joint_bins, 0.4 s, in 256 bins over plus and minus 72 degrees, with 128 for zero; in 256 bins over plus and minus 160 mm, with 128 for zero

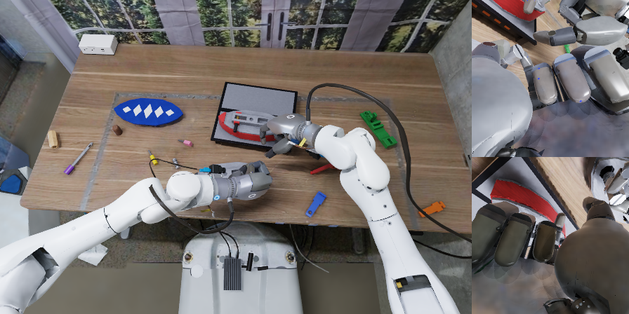R joints -51 -30 -13 -115 -42 6 54, 496 -92 114, -14 22 -96, -99 -11 12, 32, tips -68 -143 227, -67 -186 228, -31 -144 132, -12 -150 120, 3 -158 114. L joints 30 49 60 -125 137 -29 13, 448 -59 95, 91 -19 -37, -19 -98 4, 16, tips -63 152 219, -63 177 220, -29 146 128, -12 151 120, 5 160 111. Camera 121 -9 855, 42 1 -91, 0 -100 -2

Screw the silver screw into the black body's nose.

128 128 128 128 128 128 128 81 128 128 128 128 128 128 128 128 128 128 128 128 128 128 128 128 128 129 130 129 129 129 0 128 128 128 128 128 128 128 128 128 128 128 128 128 128 128
